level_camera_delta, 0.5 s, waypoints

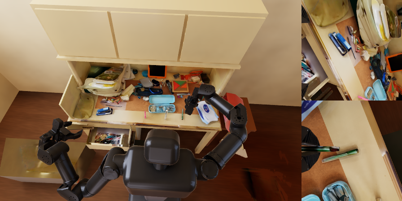R 303 1184 702, -2 99 14, -90 -8 42, 10. L -476 1068 488, 44 59 67, 83 2 -56, 94. Camera 1278, 0 84 55, 100 -1 0

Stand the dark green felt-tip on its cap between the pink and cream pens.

R438437515535567530490
